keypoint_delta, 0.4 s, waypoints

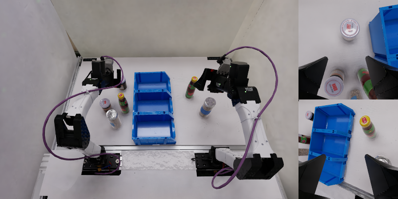R 247 663 474, -41 54 73, 89 42 18, 89. L -235 778 584, 14 67 73, 99 -5 -14, 88. Camera 950, -2 86 51, 100 3 0

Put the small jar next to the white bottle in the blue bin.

L517550572513498493507488515
